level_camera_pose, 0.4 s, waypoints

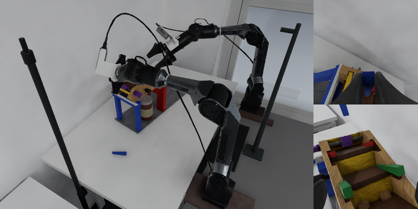R -10 475 902, -82 45 -34, -42 -8 90, 88. L -169 459 746, -45 52 73, 20 -74 64, 11. Camera 775, 0 63 78, 100 0 0
R497619475418545466458492590088 L458615437455552573520426564011

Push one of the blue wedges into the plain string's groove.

R497619476418545466458492590088 L458609443453546576538433564000
